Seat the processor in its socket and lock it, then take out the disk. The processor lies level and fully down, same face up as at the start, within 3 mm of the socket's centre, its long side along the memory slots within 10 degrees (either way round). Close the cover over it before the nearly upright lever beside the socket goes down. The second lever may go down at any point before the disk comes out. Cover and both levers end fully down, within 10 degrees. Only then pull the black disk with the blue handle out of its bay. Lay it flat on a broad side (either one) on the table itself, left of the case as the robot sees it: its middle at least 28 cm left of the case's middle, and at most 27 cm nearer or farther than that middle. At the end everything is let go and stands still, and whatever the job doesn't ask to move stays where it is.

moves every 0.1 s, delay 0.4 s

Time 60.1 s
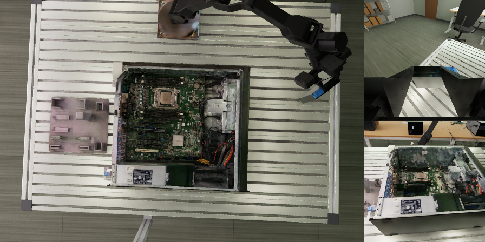C587 R623811290552554434421501439059

R500505500500500501526
R500506500500500500526
R500506500500500500526
R500505499500500500526
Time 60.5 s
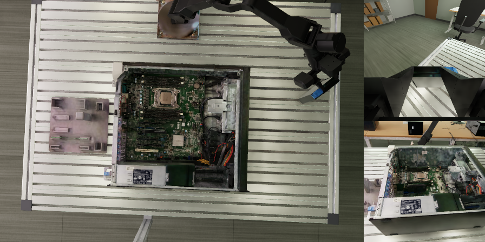C587 R623813290552554434421501439059

R500504500500500500526
R500506499501500501526
R500505499500500501526
R500503500500500500526
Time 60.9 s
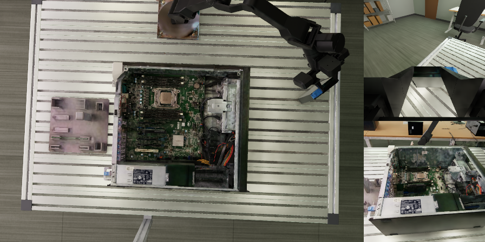C587 R623815291552554434421501439059

R500503500500500500526
R499503500501500501526
R500503501501500501526
R500502500500500500526
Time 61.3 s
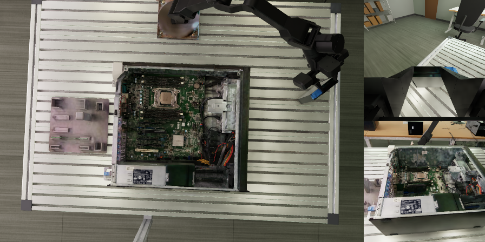C587 R623815290552554433421501439059

R500502501500500500526
R499503499500501501526
R500501500501500500526
R500501501500500500526
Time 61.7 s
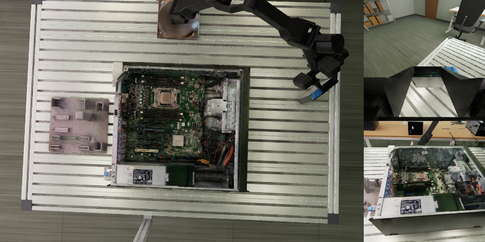C587 R623815290552554433421501439059

R500501500500500500492
R500501500500500500492
hold
hold
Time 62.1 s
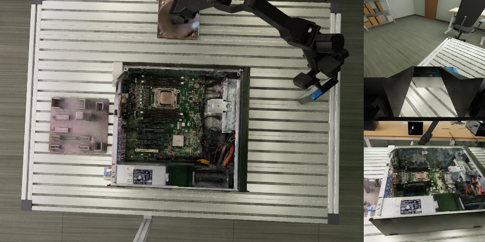C587 R623815290552553433421501439059

hold
hold
hold
hold
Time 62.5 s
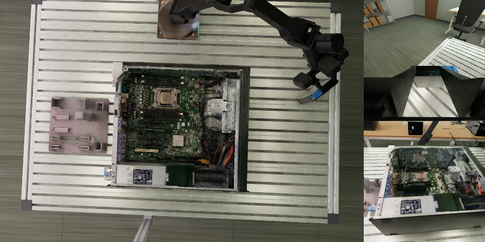C587 R623816291552553433421501439051

hold
hold
hold
R500493500
R499480500
R499476499
R500484500
R500496500
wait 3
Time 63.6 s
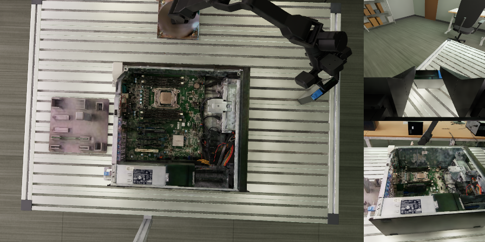C587 R623809290552553433421501439051

R500500500501500501500
R498502497503499503500
R495502494506499506500
R492503492509500509500
R488503492511500510500
R484503493512500510500
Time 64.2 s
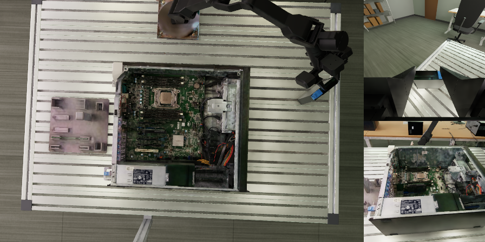C587 R623809290551554433421501439051

R483503495512500509500
R483501497511500508500
R485501499509500506500
R490501500507500504500
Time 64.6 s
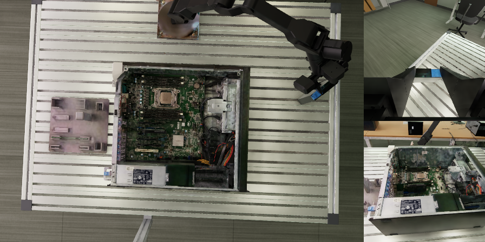C587 R619810287544568441421499439051

R496500500503500502500
hold
hold
hold
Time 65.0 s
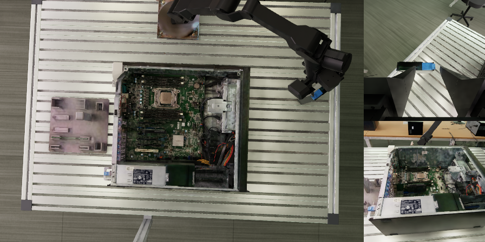C587 R613810286537580452421500439051

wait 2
R502502498
R503504496
R503503496
R503503496
R504503496
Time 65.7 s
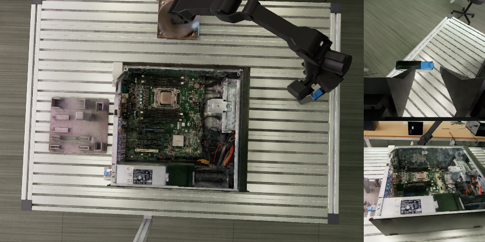C587 R612810286536581453421500439051

R503504496
R502503497
R501502498
R501503500
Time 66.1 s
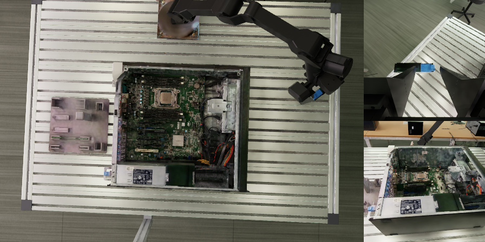C587 R613812284536581453420500440051

R501505500
R501505500
R501503499
R501504500
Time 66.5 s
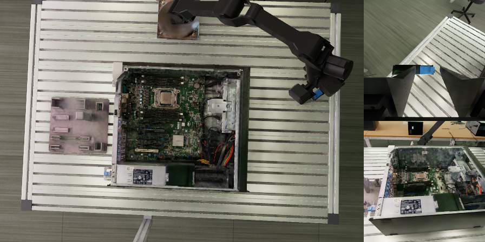C587 R614813283536581453420500440051

R500503500
R500505500
R500505500
R501504500
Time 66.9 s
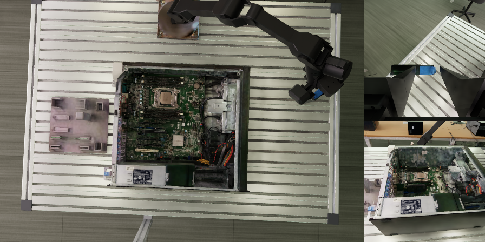C587 R614815283536581453420500440051

R501503501
hold
hold
hold
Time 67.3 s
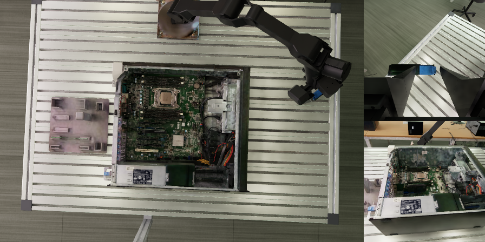C587 R614817283535581453420500440051

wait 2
R499501500500500500495
R500500500500500500495
R500500499500500500492
R500501500500500500492
R499500500500500500495
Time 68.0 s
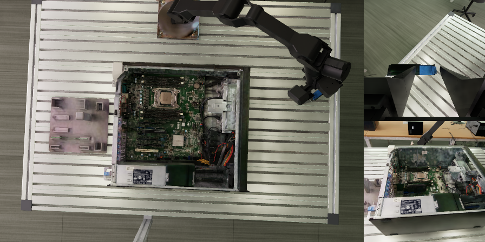C587 R614817283536581453420500439050

R500500500500500500492
R500499500500500500492
R500500500500500500492
R501500500500500500492
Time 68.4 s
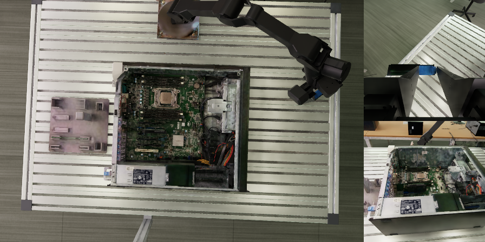C587 R614817283536581453420500439036

R500500500500500500495
R500500500500500500495
R499500500500500500506
hold
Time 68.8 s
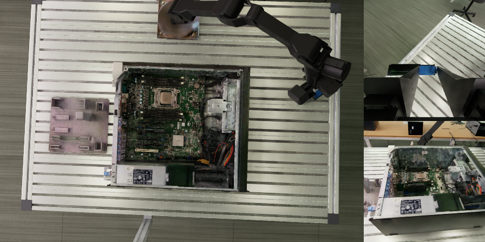C587 R614817283536581453421500439034

hold
hold
R497500504
R493500509499500499500
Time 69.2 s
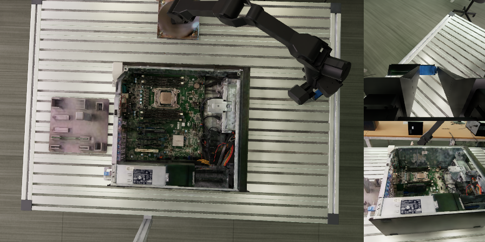C587 R614817283536581453421500439034

R491501512
R491501513498500499500
R495500508
R495501508
R494502511499500499500
R492503513
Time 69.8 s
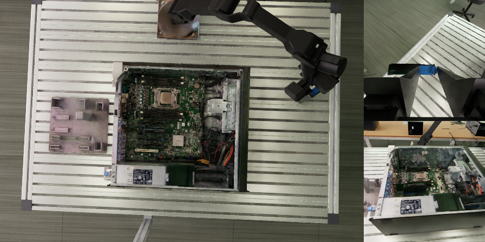C587 R611817286537580452421500439034

R492504513499500499500
R495502509
R494503508
R493505511500499499500
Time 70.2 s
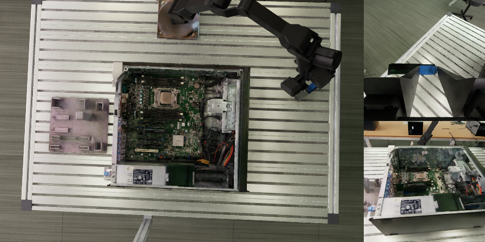C587 R609817290537578450420500440034

R492507512
R492506512499500499500
R495506508
R495507509
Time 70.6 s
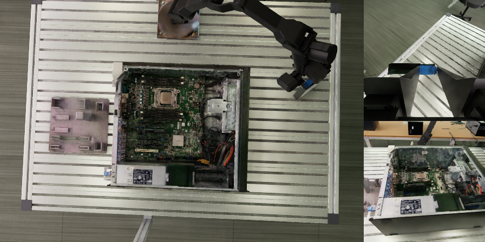C587 R606817293538577449420500440034

R493509511500500500500
R492510513
R492511513500499500500
R495509508
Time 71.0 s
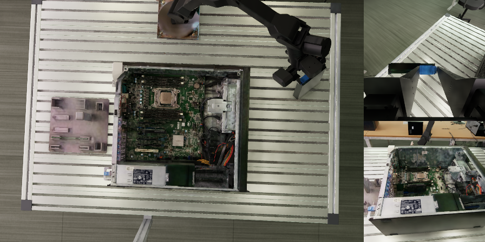C587 R603818296540575447420500440034

R495510507
R494512510
R493513512
R492514512500500501500
